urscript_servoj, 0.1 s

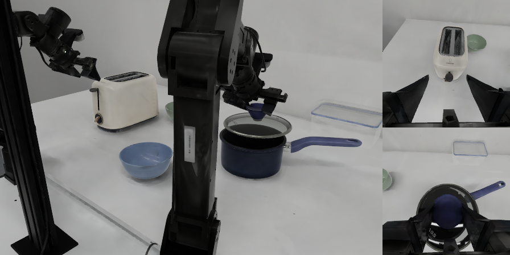R joints 23 85 69 -30 15 13, 405 -189 159, 68 3 -73, 5 -100 1, 57. L joints 9 47 50 -46 2 0, 260 330 192, 70 8 -70, 12 -99 0, 87. Camera -300 -555 433, 71 59 -38, 64 -77 0
servoj([0.3974, 1.4803, 1.2014, -0.5202, 0.2586, 0.2295]) # right
rq_move(90) # right
servoj([0.1627, 0.8192, 0.8761, -0.8035, 0.0286, 0.0086]) # left
rq_move(2) # left

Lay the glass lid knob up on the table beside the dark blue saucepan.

servoj([0.3980, 1.4782, 1.2040, -0.5101, 0.2582, 0.2299]) # right
rq_move(210) # right
rq_move(0) # left
